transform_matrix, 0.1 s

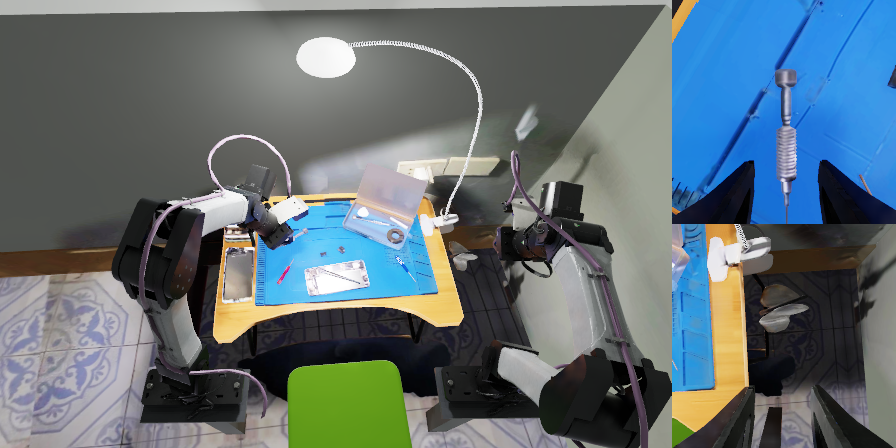R 252 -348 177, 49 2 -87, 1 -100 -1, 31. L 358 144 47, 25 -35 -90, -82 -58 0, 36. Camera -179 45 891, 56 -3 -83, -2 -100 3
right matrix: 0.871 0.013 0.491 0.252 0.006 -1.000 0.015 -0.348 0.491 -0.010 -0.871 0.177; gripper: 0.031
left matrix: 0.520 -0.818 0.246 0.358 -0.737 -0.576 -0.354 0.144 0.431 0.003 -0.902 0.047; gripper: 0.036

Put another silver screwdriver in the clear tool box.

right matrix: 0.872 0.012 0.490 0.252 0.006 -1.000 0.014 -0.348 0.490 -0.010 -0.871 0.176
left matrix: 0.538 -0.808 0.239 0.359 -0.729 -0.589 -0.349 0.145 0.422 0.013 -0.906 0.034
